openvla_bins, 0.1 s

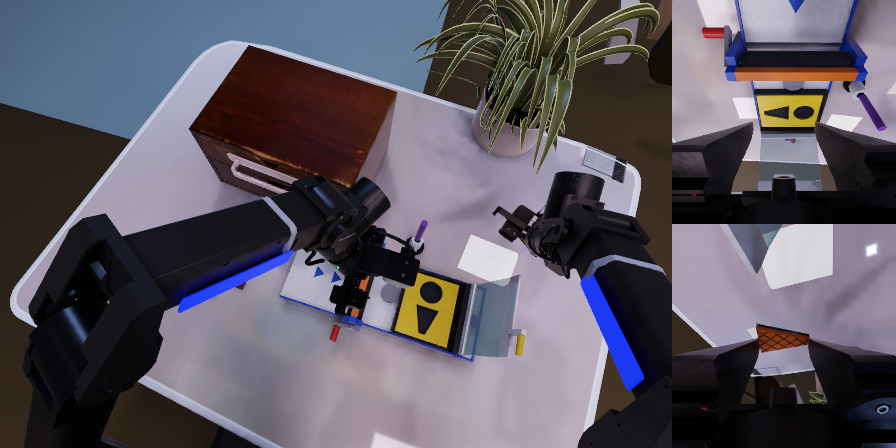R 357 30 662, 30 4 95, -76 -60 26, 47. L 59 95 641, 39 46 80, 31 -88 35, 64. Camera 803, -2 -39 -92

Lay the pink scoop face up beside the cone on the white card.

132 128 134 126 128 133 115 140 130 130 130 125 131 171
